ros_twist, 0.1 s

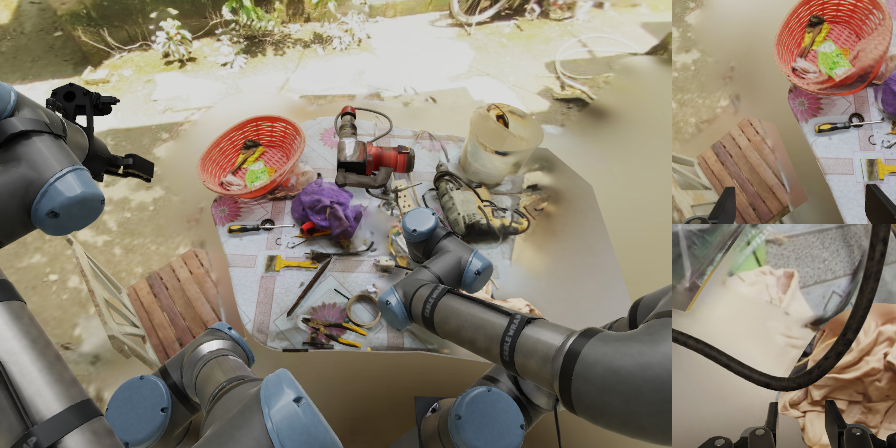R 318 -294 42, -8 -31 -95, -25 -91 32, 35. L 370 366 417, 45 -1 -89, 1 -100 1, 87. Camera -105 -34 973, 57 0 -82, 3 -100 1

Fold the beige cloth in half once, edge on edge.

right_twist: {linear: {x: 0.000, y: 0.004, z: -0.008}, angular: {x: 0.00, y: 0.00, z: 0.00}}
right_gripper: {position: 0.035}
left_twist: {linear: {x: 0.000, y: 0.000, z: 0.000}, angular: {x: 0.00, y: 0.00, z: 0.00}}
left_gripper: {position: 0.087}
